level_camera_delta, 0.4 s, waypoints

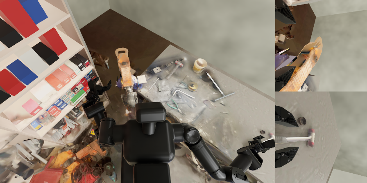R 968 1170 163, 83 48 27, 30 2 -96, 53. L -276 998 638, 29 28 92, 96 -1 -29, 103. Camera 1218, -1 89 46, 100 1 0

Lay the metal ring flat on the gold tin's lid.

R543480579489502530503
